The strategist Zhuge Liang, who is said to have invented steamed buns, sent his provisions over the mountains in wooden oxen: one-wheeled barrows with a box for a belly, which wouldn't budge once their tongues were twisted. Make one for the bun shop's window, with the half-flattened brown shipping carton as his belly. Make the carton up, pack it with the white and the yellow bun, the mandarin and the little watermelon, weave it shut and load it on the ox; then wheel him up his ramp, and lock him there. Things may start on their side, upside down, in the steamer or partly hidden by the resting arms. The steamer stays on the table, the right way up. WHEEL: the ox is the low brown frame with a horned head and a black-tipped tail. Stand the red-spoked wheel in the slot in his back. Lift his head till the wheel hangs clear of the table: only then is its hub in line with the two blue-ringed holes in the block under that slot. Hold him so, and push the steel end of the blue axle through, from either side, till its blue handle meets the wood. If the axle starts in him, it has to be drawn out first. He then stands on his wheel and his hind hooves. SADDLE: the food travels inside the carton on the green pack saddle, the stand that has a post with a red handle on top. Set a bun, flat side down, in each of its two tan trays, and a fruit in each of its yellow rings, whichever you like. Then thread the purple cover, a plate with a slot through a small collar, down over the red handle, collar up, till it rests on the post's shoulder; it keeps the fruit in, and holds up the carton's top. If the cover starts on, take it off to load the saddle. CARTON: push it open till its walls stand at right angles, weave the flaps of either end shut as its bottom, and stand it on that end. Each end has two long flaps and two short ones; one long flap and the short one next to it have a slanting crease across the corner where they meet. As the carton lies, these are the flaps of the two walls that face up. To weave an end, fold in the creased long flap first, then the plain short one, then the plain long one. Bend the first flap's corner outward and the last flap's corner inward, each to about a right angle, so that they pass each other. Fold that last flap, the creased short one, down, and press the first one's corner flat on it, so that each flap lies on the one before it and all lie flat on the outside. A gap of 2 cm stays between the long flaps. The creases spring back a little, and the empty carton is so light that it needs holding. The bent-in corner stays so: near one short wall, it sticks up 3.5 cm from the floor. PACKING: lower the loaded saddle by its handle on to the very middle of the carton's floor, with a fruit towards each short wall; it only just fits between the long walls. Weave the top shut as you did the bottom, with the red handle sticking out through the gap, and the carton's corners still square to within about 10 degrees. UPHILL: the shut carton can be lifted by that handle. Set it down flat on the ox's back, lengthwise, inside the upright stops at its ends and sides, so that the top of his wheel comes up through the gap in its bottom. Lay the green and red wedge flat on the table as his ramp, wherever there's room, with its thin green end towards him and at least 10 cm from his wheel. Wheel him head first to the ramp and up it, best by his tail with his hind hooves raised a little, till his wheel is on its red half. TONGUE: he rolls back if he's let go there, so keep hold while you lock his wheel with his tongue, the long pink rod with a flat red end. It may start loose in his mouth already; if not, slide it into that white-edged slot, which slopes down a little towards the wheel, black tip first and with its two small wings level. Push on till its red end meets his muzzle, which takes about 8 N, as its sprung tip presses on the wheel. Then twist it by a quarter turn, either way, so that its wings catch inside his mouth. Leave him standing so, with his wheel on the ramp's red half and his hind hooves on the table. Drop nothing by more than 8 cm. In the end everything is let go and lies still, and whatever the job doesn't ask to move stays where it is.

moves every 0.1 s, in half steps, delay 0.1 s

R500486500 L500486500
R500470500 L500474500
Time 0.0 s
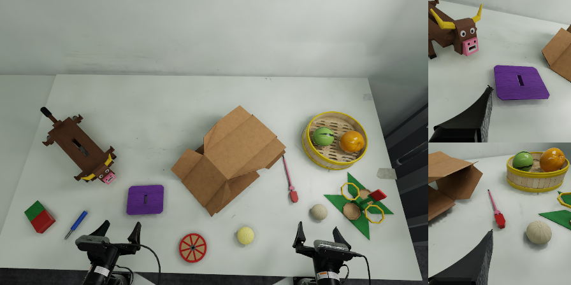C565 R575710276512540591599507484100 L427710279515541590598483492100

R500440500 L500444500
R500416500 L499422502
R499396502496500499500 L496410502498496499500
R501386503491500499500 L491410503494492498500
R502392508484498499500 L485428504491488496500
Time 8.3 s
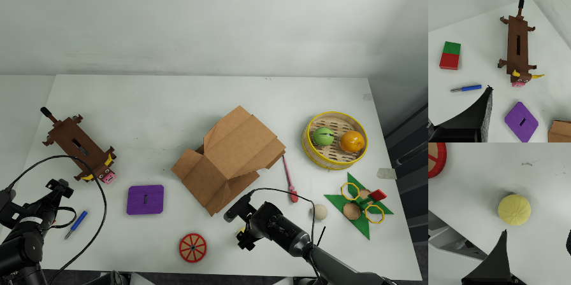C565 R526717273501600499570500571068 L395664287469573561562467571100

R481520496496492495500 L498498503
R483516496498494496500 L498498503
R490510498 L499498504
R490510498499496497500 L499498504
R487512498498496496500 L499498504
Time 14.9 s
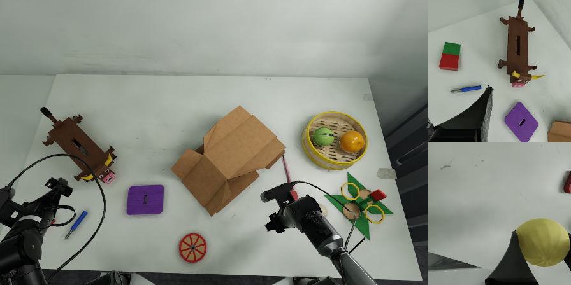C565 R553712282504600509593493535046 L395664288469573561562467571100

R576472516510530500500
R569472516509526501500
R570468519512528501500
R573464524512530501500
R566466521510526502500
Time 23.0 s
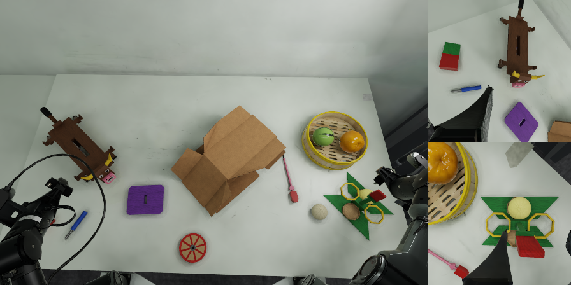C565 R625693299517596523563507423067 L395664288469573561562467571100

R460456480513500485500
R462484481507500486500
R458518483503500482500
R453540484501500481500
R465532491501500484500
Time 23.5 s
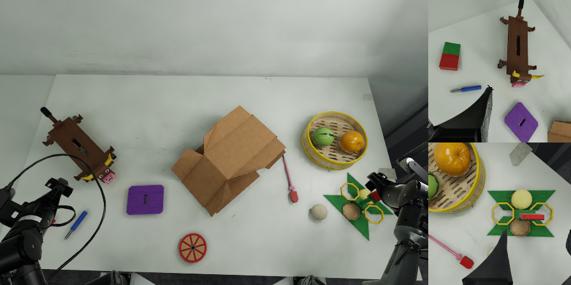C565 R614692294525593526564504423067 L395664288469573561562467571100

R466534493504496483500
R460538494505492482500
R460540492505492482500
R457544492507490483500
R452546491510486482500
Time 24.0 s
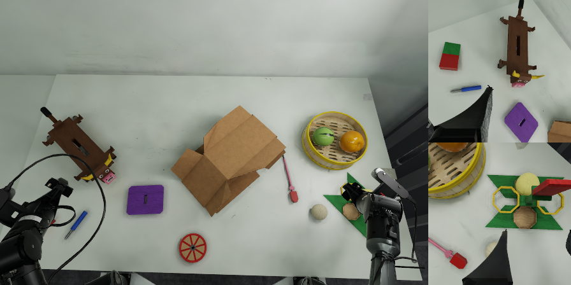C565 R605702291533591526566498425067 L395664288469573561562467571100

R453544494510484485500
R451546493512480489500
R449548494514478490500
R447548495513476492500
R464530499512482494500
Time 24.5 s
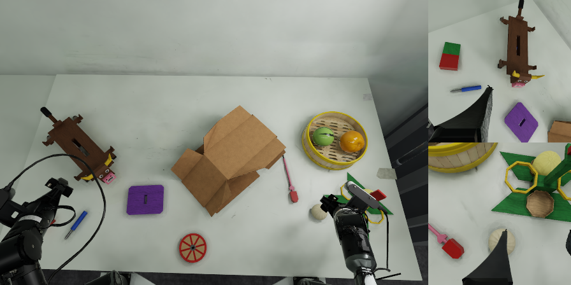C565 R594715287535587534575496434067 L395664288469573561562467571100

R468524500509484497500
R469520503508484498500
R468522500507484500500
R473518501507486500500
R477514501507488500500
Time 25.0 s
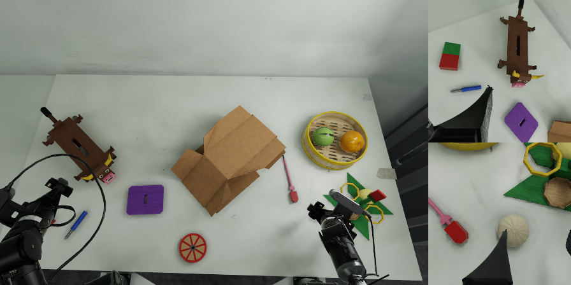C565 R588720286532586539580498441067 L395664288469573561562467571100

R485508504506490499500
R488506504506492499500
R488506504506490499500
R484508501506490499500
R484508501506490499500
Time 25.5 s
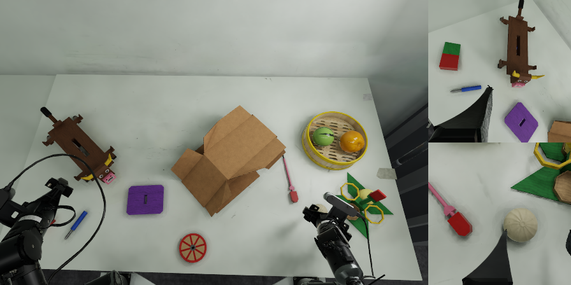C565 R585723286530586542583499444067 L395664288469573561562467571100

R484508501504492501500
R491504503504494501500
R492500504503494499500
R495498504503494499500
R495498504
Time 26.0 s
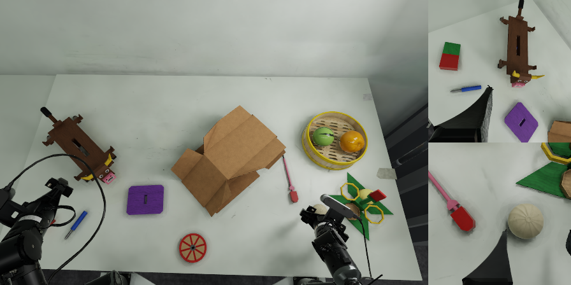C565 R584724285529585543584500445067 L395664288469573561562467571100

R498498503
R498498503
R496498502
R496498502
R496498502
R496498502
R496498502
R498498503
R498498503
R498498503
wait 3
R503508507
R506520512
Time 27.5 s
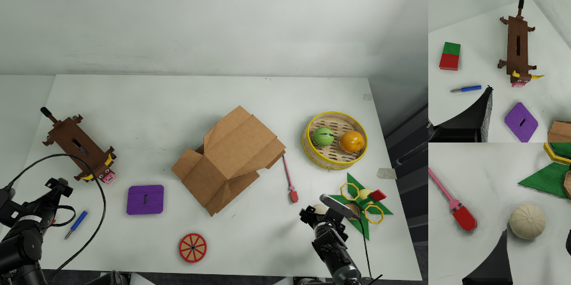C565 R583724286528585545585500447067 L395664288469573561562467571100

R510534517
R514544519
R514542519
R513538516
R511530512
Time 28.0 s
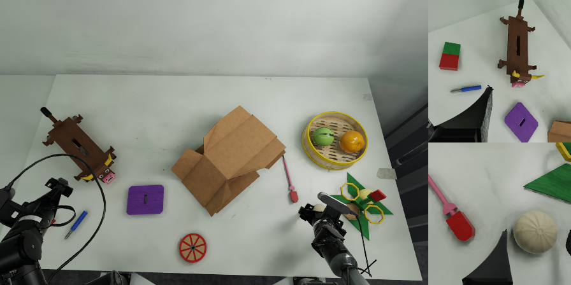C565 R585731290527584546586500449067 L395664288469573561562467571100

R510528510
R507518505
R506512499
R505508496
R506508495
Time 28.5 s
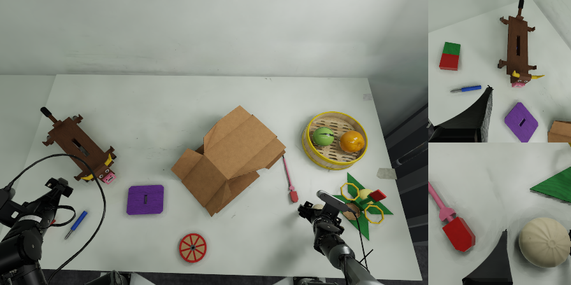C565 R586734292526584547586501449067 L395664288469573561562467571100

R506506495498504499495
R506506495498504499495
R506506495498504499490
R505506496497504498490
R505506496496504499490
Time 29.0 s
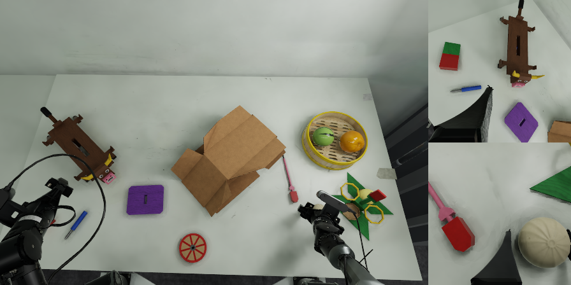C565 R586734292526584547586502449055 L395664288469573561562467571100

R505506496496504499490
R505504496497504501490
R504504498498504499490
R504504498498502499490
R504502498498502499490
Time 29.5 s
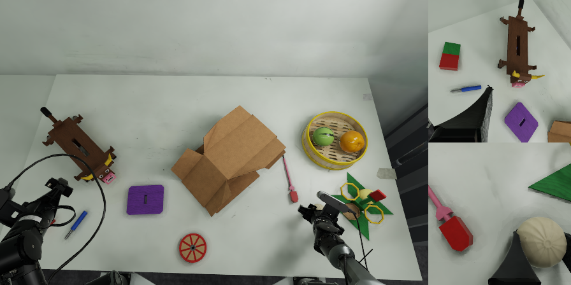C565 R586734291527585546586501449043 L395664288469573561562467571100

R506504499498502499495
R504504498498502499495
R504496498498504499495
R504488498498504499505
R504476498
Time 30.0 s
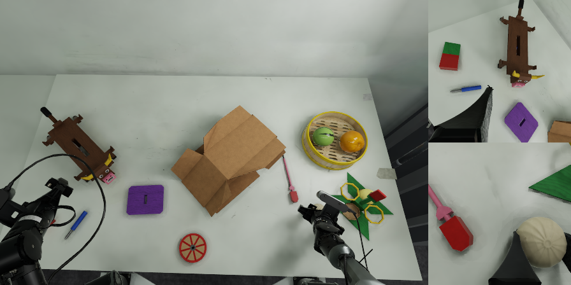C565 R586734291526585546586501449043 L395664288469573561562467571100

R507468500
R507456505
R508450506
R514452505500504500500
R518458503500506500500
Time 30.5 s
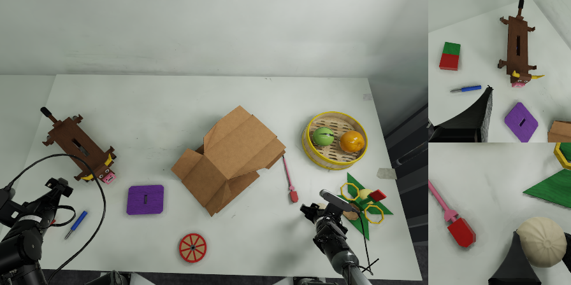C565 R586727291527585546585501448043 L395664288469573561562467571100

R537470499500514500500
R556480497500522500500
R574486498500530500500
R578488500501530498500
R569490502500528500500
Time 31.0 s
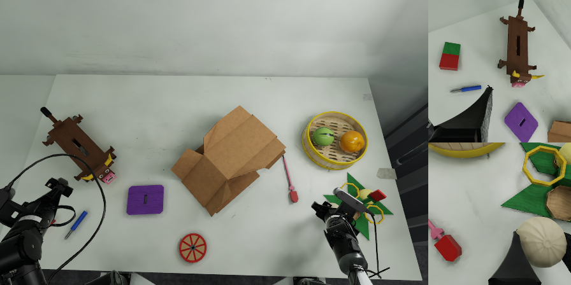C565 R597723289534585541577500436043 L395664288469573561562467571100

R559492502500524500500
R551494504500518500500
R542496502500516500500
R535496505502514501500
R530494506503512499500
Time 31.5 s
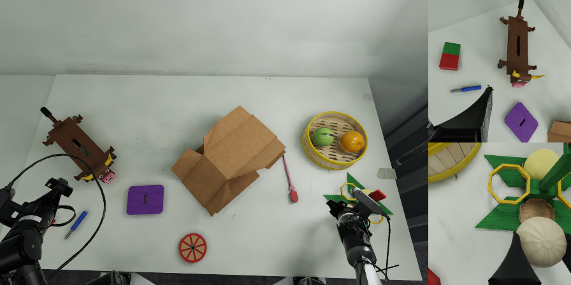C565 R606723288539585535568499427043 L395664288469573561562467571100

R522494508503508499500
R522494508503508499500
R522494508503508499500
R524494507503508499500
R523492509503508499500
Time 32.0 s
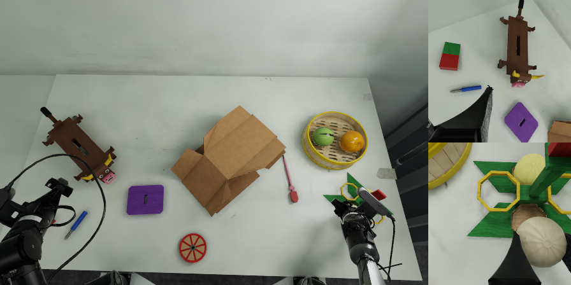C565 R610723288541585533565499424043 L395664288469573561562467571100

R519494508503506499500
R513494509
R509496508
R509494508
R509494508
R508494510
R508494510
R508494510
R506494509
R506494509
R506494509
R506494509
R506494509
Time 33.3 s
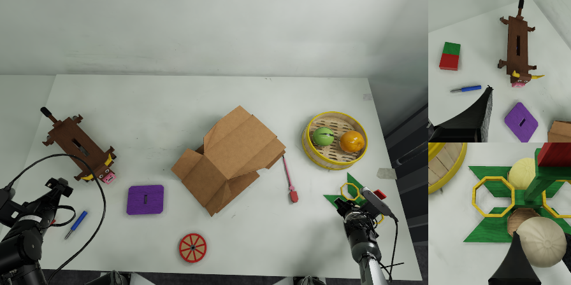C565 R611723288541585533564499423043 L395664288469573561562467571100

R505496506
R503500502
hold
hold
R505510503
R510520507
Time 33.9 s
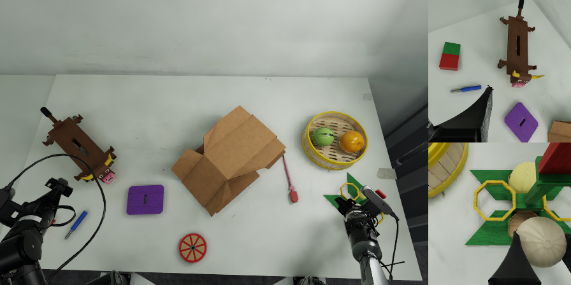C565 R612723289542585533563499422043 L395664288469573561562467571100

R512532511
R514540512
R512542508
R508542503
R502538497
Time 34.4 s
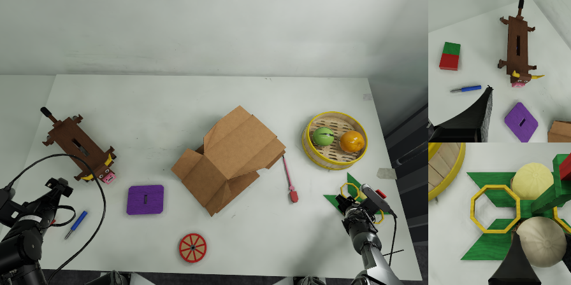C565 R615729293542584534563500422043 L395664288469573561562467571100

R499534494
R498524492
R497518491
R498512489496500502514
R498508489496500502514
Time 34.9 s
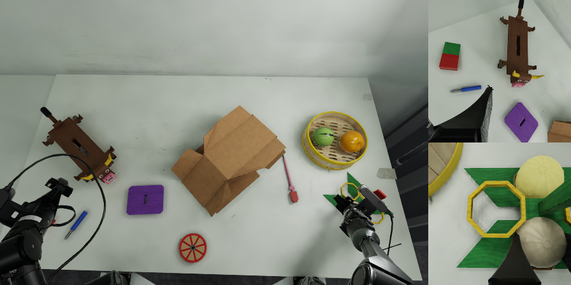C565 R615732293542584535563501423048 L395664288469573561562467571100

R496508488496500502508
R495508489
R497506491
R497506491
R492498487
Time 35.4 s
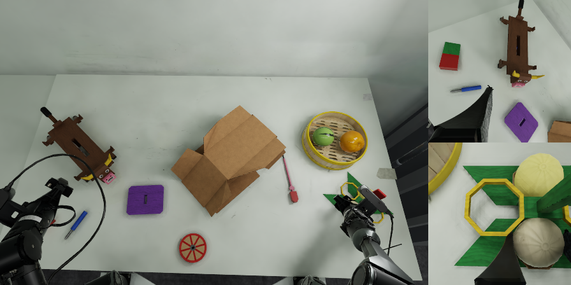C565 R615733293541584535563501423056 L395664288469573561562467571100

R487490484
R479478478
R474468470
R469464464
R467462460
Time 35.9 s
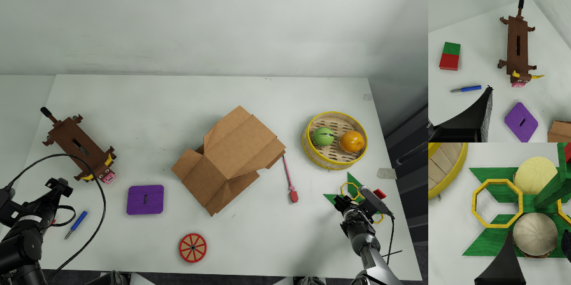C565 R612727291541584536563503422056 L395664288469573561562467571100

R470470477496506502540
R474478492497510505540
R481484521500518507526
R484480547506526509506
R486482566506532512500
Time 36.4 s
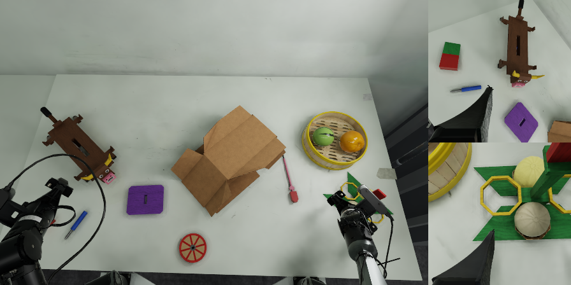C565 R608721293542585533557504418096 L395664288469573561562467571100

R487486571507536515500
R487490557504532512500
R490490556504534512500
R491488562505536513500
R491490555504530512500
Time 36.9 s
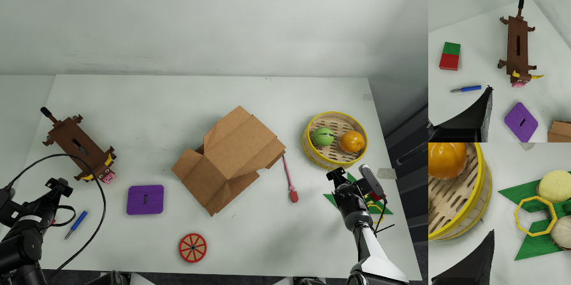C565 R606717309542586530537514408096 L395664288469573561562467571100

R495490557504532512500
R499490560504534512500
R500492549502528511500
R505490552504530512500
R509488557505532513500
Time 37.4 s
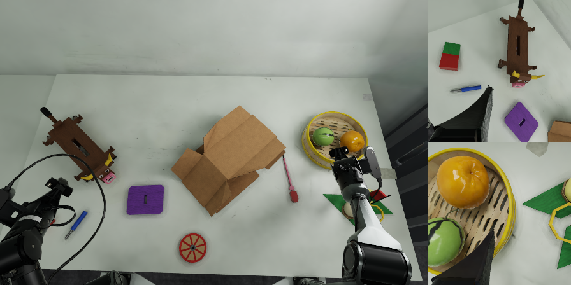C565 R607714323541587526517521404096 L395664288469573561562467571100

R508492542503526509500
R512490542502526511500
R517490549504530512500
R522488556504532515500
R522490549504530512500
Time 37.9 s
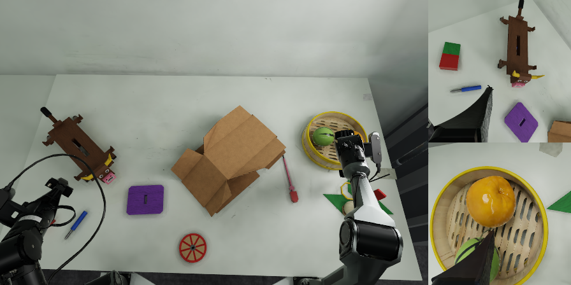C565 R610711337540589524497528404096 L395664288469573561562467571100

R519494533502524511500
R514496522500520510500
R512496518499518509500
R509498516500516507500
R506498512498514506500
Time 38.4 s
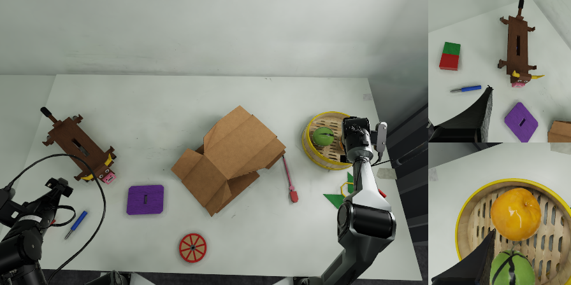C565 R614709345538590522483530406096 L395664288469573561562467571100

R504500508498512506500
R505500506498510506500
R505500503498510506500
R504500505498510506500
R504498505498508503500
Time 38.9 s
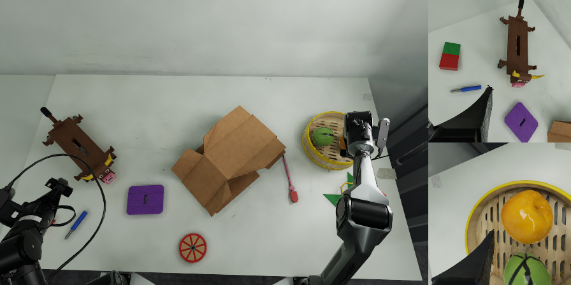C565 R616709349537590521477531408096 L395664288469573561562467571100

R501500498498506503500
R499502494498504503500
R498502492
R498504492
R498502492
R498502492
R498502492
R498502492
R498502492
R498502492
R498502492
R497502493
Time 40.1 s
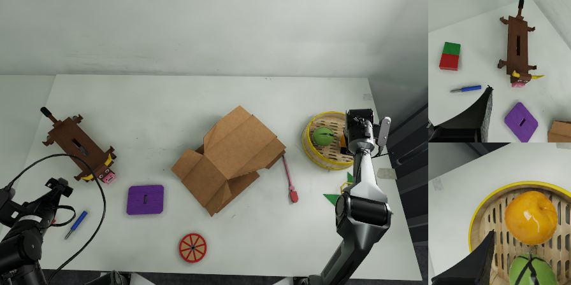C565 R616709349537591520474531408096 L395664288469573561562467571100

R498502496
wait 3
R503510499
R508522503
R513538506
R519552508
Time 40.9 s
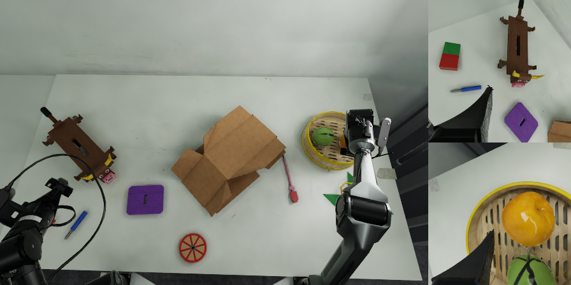C565 R617711349536591519473530408096 L395664288469573561562467571100

R519558511
R521560512
R519550511
R518544510
R511526505
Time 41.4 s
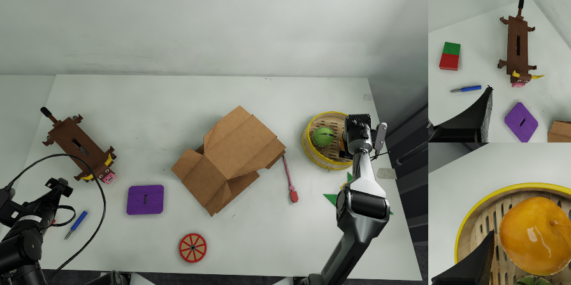C565 R620721351535592518472529408096 L395664288469573561562467571100

R508514503
R504506501
R504506501
R504506501499498497495
R504506501499498497495
